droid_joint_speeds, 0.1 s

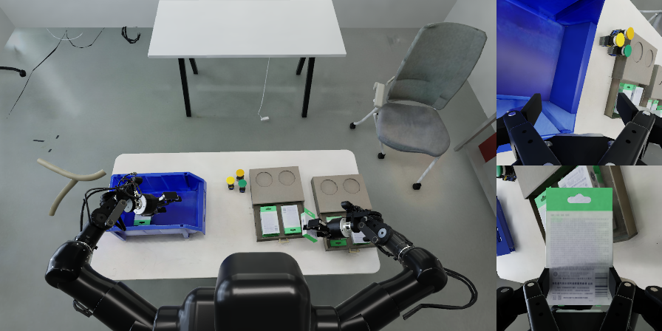R joints 77 -61 -25 80 -35 44 13, 336 -258 144, 15 62 -77, -23 -74 -64, 66. L joints -85 58 21 -71 17 -47 8, 424 283 210, 31 -52 -80, 25 -76 60, 88. Camera 1 8 1275, 49 -2 -87, -1 -100 1

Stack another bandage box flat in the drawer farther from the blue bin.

[0.04, -0.01, -0.02, -0.02, -0.30, -0.09, -0.06, 0.29, -0.02, -0.02, 0.00, 0.23, 0.47, -0.10, -0.11, 0.00]
